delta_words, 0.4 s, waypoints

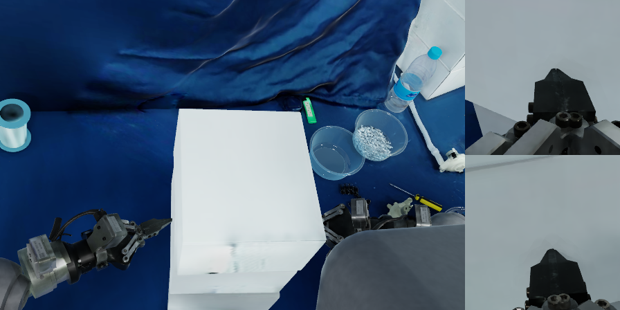R 238 784 331, -98 18 11, 11 0 99, 0. L 26 783 321, 84 18 51, 52 0 -86, 0. Camera 982, 15 85 51, 98 -18 0

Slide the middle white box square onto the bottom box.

R right 6 down 2 near 8 tipaway 0 L down 2 near 2 cw 1 open 1
